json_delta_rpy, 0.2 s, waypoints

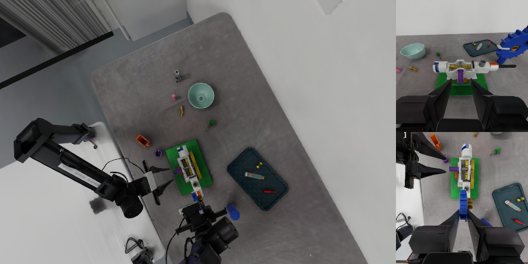R 325 -187 207, 2 33 -94, 99 -11 -2, 16. L 272 -38 141, 84 -12 -52, -13 -99 1, 39. Camera 413 -17 936, 5 10 -99, 88 -47 0

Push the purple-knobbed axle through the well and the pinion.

{"right": {"position": {"x": -0.8, "y": -2.5, "z": -0.9}, "rotation": {"roll": -0.7, "pitch": 0.2, "yaw": -0.2}, "grip": 0.00}, "left": {"position": {"x": 3.7, "y": 0.9, "z": 3.1}, "rotation": {"roll": -0.5, "pitch": -1.0, "yaw": 1.0}, "grip": 0.44}}
